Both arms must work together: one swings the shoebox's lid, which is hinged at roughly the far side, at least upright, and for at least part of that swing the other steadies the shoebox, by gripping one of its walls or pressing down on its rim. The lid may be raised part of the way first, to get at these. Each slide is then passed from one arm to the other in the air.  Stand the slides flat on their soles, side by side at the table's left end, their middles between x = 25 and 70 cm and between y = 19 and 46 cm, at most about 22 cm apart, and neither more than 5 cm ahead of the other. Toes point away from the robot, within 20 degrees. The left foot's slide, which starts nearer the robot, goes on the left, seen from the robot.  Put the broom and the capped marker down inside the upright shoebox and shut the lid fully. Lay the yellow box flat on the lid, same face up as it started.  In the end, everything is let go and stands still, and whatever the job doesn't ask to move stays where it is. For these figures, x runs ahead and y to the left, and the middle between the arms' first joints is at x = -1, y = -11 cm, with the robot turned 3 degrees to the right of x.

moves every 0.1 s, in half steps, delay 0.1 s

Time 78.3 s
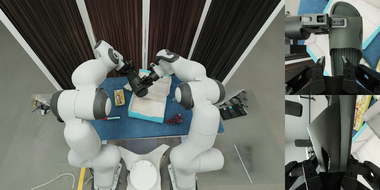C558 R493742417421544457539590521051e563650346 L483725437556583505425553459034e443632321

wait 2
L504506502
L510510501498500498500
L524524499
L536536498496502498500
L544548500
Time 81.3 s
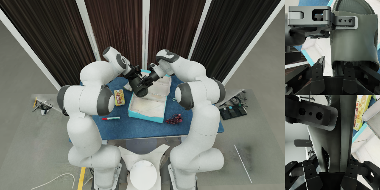C558 R493742417422545457539590521050e563650345 L493738437557582503426553459034e445635328

L500500498498500500466
L500500498500500500470
L500500498500500500480
L500498496500500500489
L500496496500500500490
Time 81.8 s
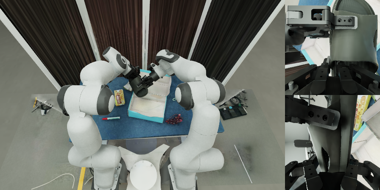C558 R493743417421545457539589522050e563650345 L493738437557582503426553459010e445635328

L500496496500500500491
L500496496500500500491
L500496496
L500496496
L500496496
L500496496
L500496496
L500496496
L500498496
L500498496
L500498496
L500498496
L500498496
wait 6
R500500502500500500519
R500500502500500500519
R500502504500500500519
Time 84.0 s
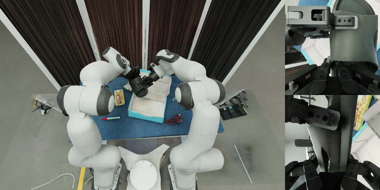C558 R493742417421544457539590522057e563649345 L493738437557582503426553459008e445635328

R500502504500500500513
R502502504500500498505 L498504502
R506504504 L494506504
R506504504 L494506504
R506504504 L494506504
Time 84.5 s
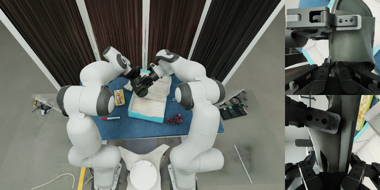C558 R492742416421544457538590521070e563649345 L494737436557582503426553459007e445635327

R506504504 L494506504
R506504504 L496506504
R506504504 L498504504
R504502504 L500504504
R502502502 L502502504
R502502502 L502500504
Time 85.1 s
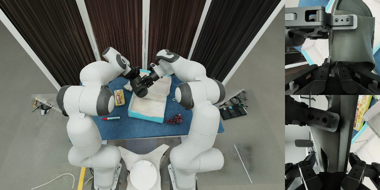C558 R493742417421544457539590521070e563650345 L493738436557582503426553458007e445635327

R512496507 L496498504
R523490511 L492498504
R549476525 L468498504500496500493
R572462534498500498500 L444498503500494500493
R596464535495506482500 L406500505498474504493
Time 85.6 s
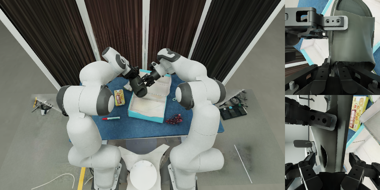C558 R498740420422546458540589522070e565649345 L490738437557582504427553457007e444635327

R608472534492512466500 L374500503494456508493
R619496520485528437500 L348502502491430514493
R624510505481542415500 L334500501491410518493
R630522495481560399500 L334502493487394519493
R635530487482572393500 L339504485481388519493
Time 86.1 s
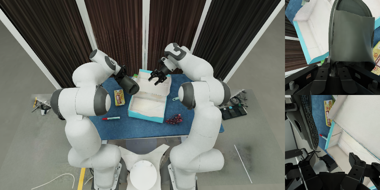C558 R520741428434566464569572506070e567647343 L466740442549585519446546430007e441634325

R641536478486584395500 L347508480477382515493
R648540474487592399500 L351514478475378511493
R658544472495602410500 L357522474476374505493
R662548475502610418500 L363528471476374503493
R664552475510614434500 L372538467478374497493
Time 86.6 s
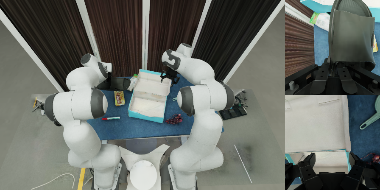C558 R551751430480597483585508448070e563639332 L433745439520593530519527405007e439632320

R660556473515614449500 L380546465480372493493
R632572471518596467500 L390562464481372489493
R604586472519578479500 L398578462481374485493
R558592473513550489500 L410598463481378479493
R523596477508528494500 L418614464481380475493
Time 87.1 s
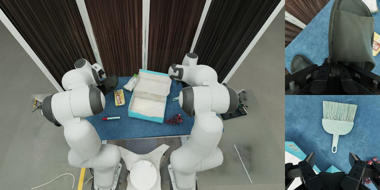C558 R577764428499600498542499409070e564638331 L411756431506597524585507448007e436634324

R503574484504512496500 L433624470483394475493
R495552490504506498500 L443630479487410477493
R492526494 L460620494493440486493
R490508493 L474610509496464494493
R492500494 L489588519500482498493
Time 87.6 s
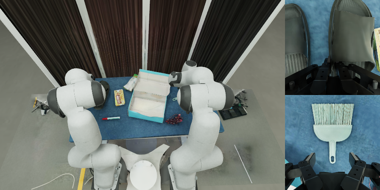C558 R579774428501600499537499407070e564641335 L401779423509598517600491500007e434640336

R492500492 L497570526502492502493
R492500492 L498546528
R492500492 L497528526
R493500490 L497512524506502502493
R493500490 L495508520506502502493
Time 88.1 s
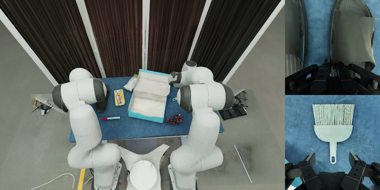C558 R578774428501600500537499407070e563641335 L401788424509598516599490505007e432645343

R492498492 L495508518504504504493
R494494494 L495508516504504504493
R498494496 L495508516504504504493
R500494498 L497508514504504504493
L495508510
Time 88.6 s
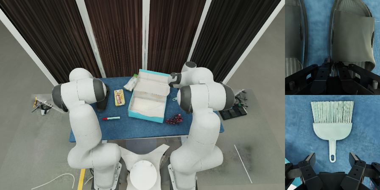C558 R577774427500600500537500407070e563640334 L401788425509598518599490505007e432646343

L496508504
L496506502
L496506500
L498504500
L498504500
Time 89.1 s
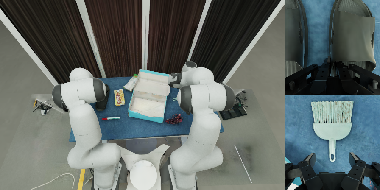C558 R577774426500600501536500407070e563640334 L401788426508598519600491504007e432646344

hold
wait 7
R500514502498500500476 L498502498500500500529
R500526500498500500476 L498502498500500500529
R500556500498500500479 L498496492500500500527
R498582502500500500488 L505486484498500498518
